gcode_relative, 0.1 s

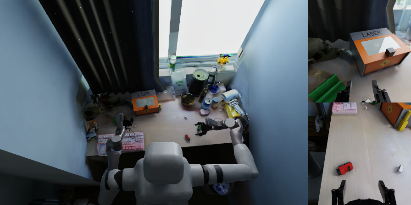R 364 -299 66, 10 81 -58, 100 -9 4, 70. L 457 216 145, 86 -24 -45, -22 -97 10, 45. Camera -105 27 1335, 50 -1 -87, -5 -100 -2

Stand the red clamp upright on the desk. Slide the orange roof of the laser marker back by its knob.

T1 G91 G1 X-8.5 Y11.5 Z-4.6 A-4.2 B0.2 C5.7 S70.2
T2 G91 G1 X16.1 Y-19.7 Z-0.2 A1.1 B-1.3 C4.0 S43.9
